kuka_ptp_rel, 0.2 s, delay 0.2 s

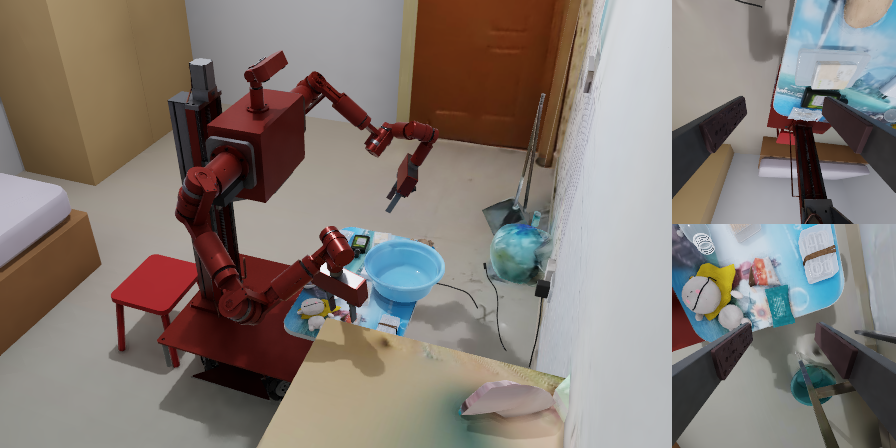R joints 155 -56 -129 -91 73 115 -29, 382 -310 139, 5 19 -98, 95 -30 -1, 65. L joints -136 -77 136 -88 -68 121 -73, 349 288 140, -41 -9 -91, 24 -97 -1, 80. Camera 784 -1473 1279, -28 78 -56, 94 34 0

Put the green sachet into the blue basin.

R: PTP_REL {A1 -1.33, A2 -0.78, A3 -3.51, A4 1.29, A5 -1.10, A6 -4.18, A7 -3.11}
L: GRIP(78.3)
